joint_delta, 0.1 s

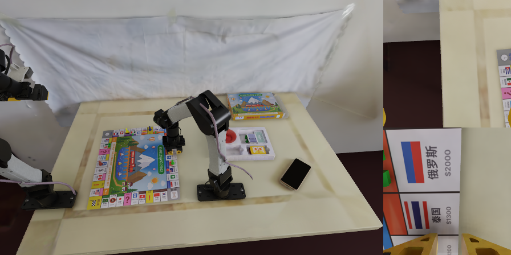R joints 41 102 59 -47 0 38, 219 -156 18, -1 -1 -100, 6 -100 1, 16. L joints 12 76 99 -83 7 11, 275 390 328, 52 0 -85, -1 -100 0, 94. Camera -437 -198 863, 70 -4 -72, -5 -100 1

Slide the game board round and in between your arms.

R500500500500500500489
